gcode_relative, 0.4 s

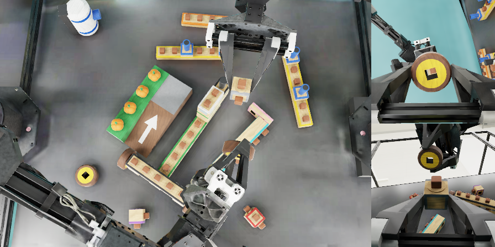R 46 -92 242, -98 15 -13, 16 99 -5, 31. L -81 -83 245, 81 -57 -13, 0 23 -97, 51. Camera -167 -22 774, 25 5 -97, 3 -100 -4

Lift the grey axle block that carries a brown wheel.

T1 G91 G1 X-8.6 Y31.2 Z-4.5 A-6.1 B-2.9 C-6.9 S0.0
T2 G91 G1 X11.3 Y2.6 Z20.7 A-5.8 B10.5 C3.7 S10.0
